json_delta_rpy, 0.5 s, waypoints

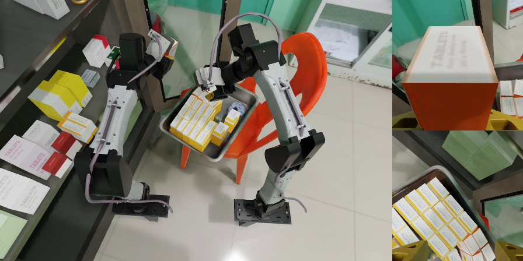R 325 11 317, 12 65 -75, 85 32 42, 51. L 435 154 333, 82 -40 -41, -51 -83 -21, 25. Camera -143 35 895, 47 0 -88, 5 -100 2

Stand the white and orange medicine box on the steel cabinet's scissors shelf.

{"right": {"position": {"x": 5.3, "y": -2.5, "z": -6.6}, "rotation": {"roll": -0.8, "pitch": 1.6, "yaw": -0.9}}, "left": {"position": {"x": -41.5, "y": 132.0, "z": 114.1}, "rotation": {"roll": -4.7, "pitch": 1.2, "yaw": 47.6}, "grip": 0.16}}
